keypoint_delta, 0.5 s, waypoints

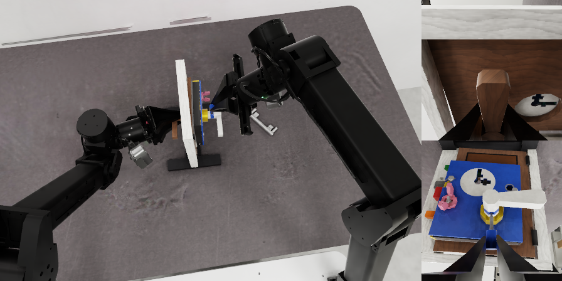R 4 528 279, -70 72 -1, 7 6 -100, 10. L -78 574 276, 94 1 33, -1 100 -1, 17. Camera 747, -1 94 35, 100 1 0

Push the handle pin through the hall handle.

R501508501497499489496497508 L500500500500483500500517500
